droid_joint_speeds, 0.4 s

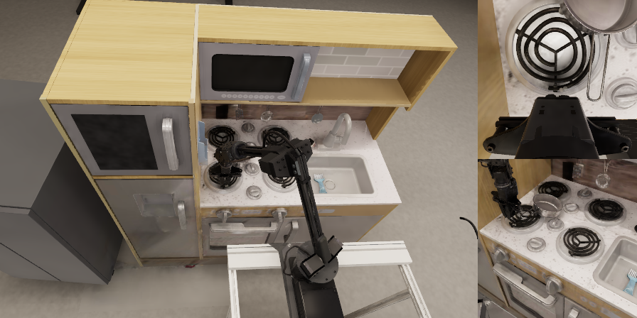R joints 33 36 8 1 46 34, 304 194 127, -1 0 -100, -4 -100 0, 3. Camera -194 257 940, 58 -11 -81, -9 -99 8

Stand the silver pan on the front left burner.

[-0.28, -0.03, -0.23, 0.31, 0.40, -0.46, 0.41]
